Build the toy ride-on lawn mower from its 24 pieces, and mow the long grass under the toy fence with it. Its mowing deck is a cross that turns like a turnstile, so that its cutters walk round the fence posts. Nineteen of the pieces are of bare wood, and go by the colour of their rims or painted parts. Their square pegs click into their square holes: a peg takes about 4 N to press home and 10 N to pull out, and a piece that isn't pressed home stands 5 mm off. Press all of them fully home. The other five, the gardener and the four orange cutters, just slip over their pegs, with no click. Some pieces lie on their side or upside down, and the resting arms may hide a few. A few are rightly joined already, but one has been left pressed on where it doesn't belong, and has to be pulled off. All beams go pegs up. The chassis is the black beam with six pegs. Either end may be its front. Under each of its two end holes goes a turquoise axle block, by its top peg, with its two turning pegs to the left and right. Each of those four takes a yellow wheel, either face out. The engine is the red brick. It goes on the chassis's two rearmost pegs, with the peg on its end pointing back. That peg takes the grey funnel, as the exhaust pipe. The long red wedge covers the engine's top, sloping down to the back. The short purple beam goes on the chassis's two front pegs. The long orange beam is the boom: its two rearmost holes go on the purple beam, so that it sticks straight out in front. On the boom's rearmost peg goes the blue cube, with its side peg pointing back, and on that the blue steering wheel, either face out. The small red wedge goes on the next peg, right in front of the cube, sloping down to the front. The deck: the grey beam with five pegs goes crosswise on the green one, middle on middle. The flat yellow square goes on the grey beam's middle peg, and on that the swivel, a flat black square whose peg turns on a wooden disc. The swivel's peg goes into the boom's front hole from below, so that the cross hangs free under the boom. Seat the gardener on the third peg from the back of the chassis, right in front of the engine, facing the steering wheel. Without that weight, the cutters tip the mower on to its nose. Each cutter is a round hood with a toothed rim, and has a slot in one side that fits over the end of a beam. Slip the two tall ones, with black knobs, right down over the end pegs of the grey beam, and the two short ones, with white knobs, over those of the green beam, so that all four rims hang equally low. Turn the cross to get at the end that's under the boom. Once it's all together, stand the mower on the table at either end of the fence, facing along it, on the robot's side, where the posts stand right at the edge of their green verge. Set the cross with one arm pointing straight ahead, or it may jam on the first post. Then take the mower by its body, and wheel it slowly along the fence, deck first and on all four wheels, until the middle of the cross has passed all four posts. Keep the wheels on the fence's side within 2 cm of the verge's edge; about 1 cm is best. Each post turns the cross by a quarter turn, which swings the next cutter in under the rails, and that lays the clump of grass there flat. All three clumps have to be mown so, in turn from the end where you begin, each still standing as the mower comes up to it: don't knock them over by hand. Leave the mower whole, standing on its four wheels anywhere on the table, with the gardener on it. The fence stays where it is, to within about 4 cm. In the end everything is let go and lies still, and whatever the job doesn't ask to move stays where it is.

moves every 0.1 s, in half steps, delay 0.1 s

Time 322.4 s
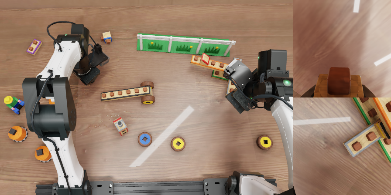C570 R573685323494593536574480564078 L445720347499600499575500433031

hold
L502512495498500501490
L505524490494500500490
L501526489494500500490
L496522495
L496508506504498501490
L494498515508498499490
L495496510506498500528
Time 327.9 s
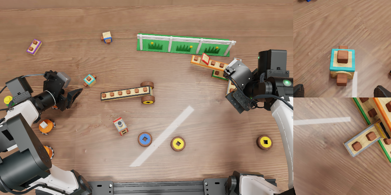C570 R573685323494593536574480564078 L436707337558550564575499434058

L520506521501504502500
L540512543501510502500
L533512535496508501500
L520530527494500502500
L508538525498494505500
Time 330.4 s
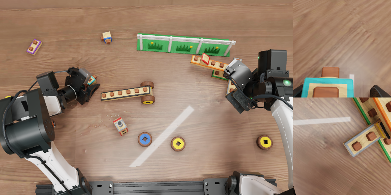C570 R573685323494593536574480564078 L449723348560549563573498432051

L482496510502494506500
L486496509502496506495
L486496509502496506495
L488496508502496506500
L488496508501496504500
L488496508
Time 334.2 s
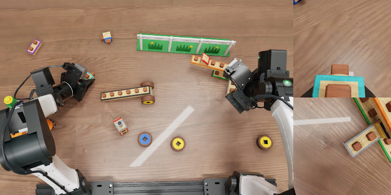C570 R573685323494593536574480564078 L448712346558553562577490437031

L494418519470474479490
L493408523470472479490
L496404525470470481490
L508414518468472481490
L518424515466472480490
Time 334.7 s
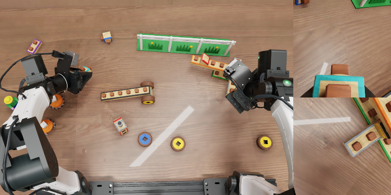C570 R573685323494593536574480564078 L449696345558558557581462455031

L540444505462476481490
L557460500459478480490
L569476491460482482490
L570482489461484486490
L553486495471486491490
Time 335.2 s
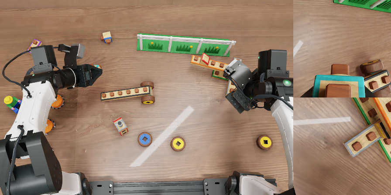C570 R573685323494593536574480564078 L462690341563563545577440477031

L552484493472486493490
L557486487468486494490
L553488488473488496490
L556486490473488496490
L558486484470488498490
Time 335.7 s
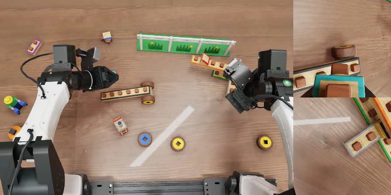C570 R573685323494593536574480564078 L475690335566567534573431495031

L554488486472490499490
L556486483473490501490
L559486480469488502490
L555486481473490503490
L555486481474488505490
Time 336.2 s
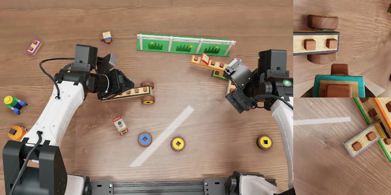C570 R573685323494593536574480564078 L489690327568571518570430513031

L557488474471488508490
L557488476473488507490
L557490474473488509490
L557492470470486512490
L555494471470488512490
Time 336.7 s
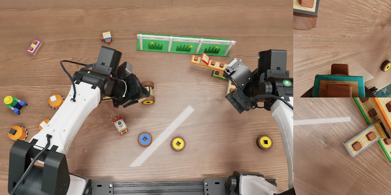C570 R573685323494593536574480564078 L501689317565576504571437529031

L555496471471486514490
L557502468470486517490
L556510466470486519490
L555512464471486520490
L554512460470484523490
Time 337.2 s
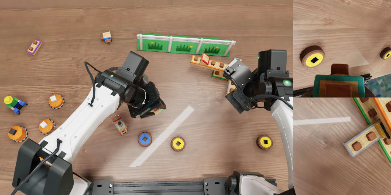C570 R573685323494593536574480564078 L513687305561579491574448544031

L553510463472486524490
L554510460473484526490
L555512456475484527490
L551512457476484529490
L548522456477478533490
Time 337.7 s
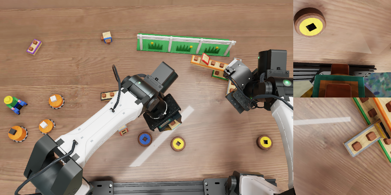C570 R573685323494593536574480564078 L525687292551583477577467555031

L551530457476474536490
L535530471483478531490
L523548488485470530490
L515564499488466532490
L511560501489472529490
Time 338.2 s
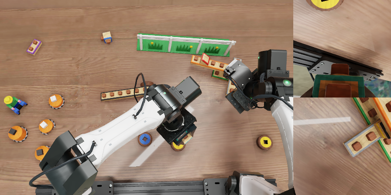C570 R573685323494593536574480564078 L532691284542586472572487568031

L503568503490476527490
L498568505493480523490
L495572504493482523490
L492566501495486523490
L492560501496490520490
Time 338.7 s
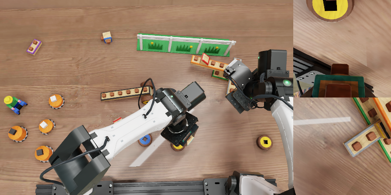C570 R573685323494593536574480564078 L533699285539588471563497578031

L492554501499496515490
L492552501501498515490
L491552499501500515490
L492552501501500515490
L492552501500500513490
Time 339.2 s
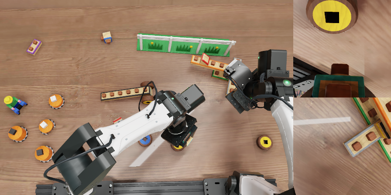C570 R573685323494593536574480564078 L533703285538588472561499579031

L491548499500500513490
L491542499500500513490
L492536501500500513490
L492534501500500513490
L492534501500500513490
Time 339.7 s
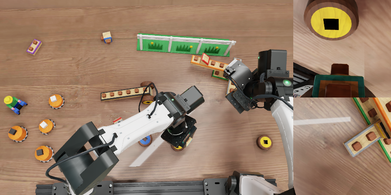C570 R573685323494593536574480564078 L533705285538588472561499579031

L492534501500500513490
L494526500501500510490
L496514499502500506490
L498506501
hold
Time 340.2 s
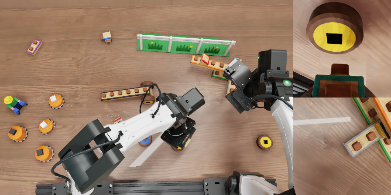C570 R573685323494593536574480564078 L532709285534590472561502579031

hold
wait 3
L496506499496500501490
L494510500
L492514501495498504490
L491514503
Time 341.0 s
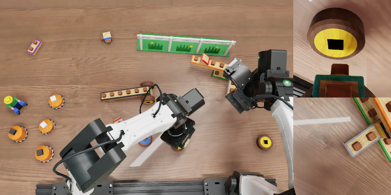C570 R573685323494593536574480564078 L531711284532590471561504579031

L491512503494498502490
L491512503
L494508502
L495502504
L498498505
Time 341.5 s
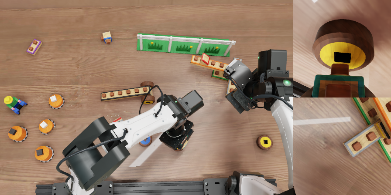C570 R573685323494593536574480564078 L530713284530590470561506579031

L498498505
L498498505
L498496505
L498496505
L499496504
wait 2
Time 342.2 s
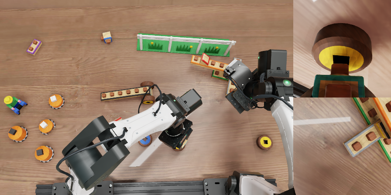C570 R573685323494593536574480564078 L530713284531590469560506579031

hold
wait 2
L500502500
L500506500499500503490
L497510499
L497514499497500503490
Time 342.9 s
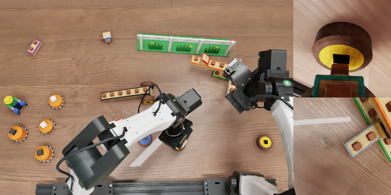C570 R573685323494593536574480564078 L530714284531590468561507579031

L497514499
L497514497498500505490
L496510499
L496508501
L503508501
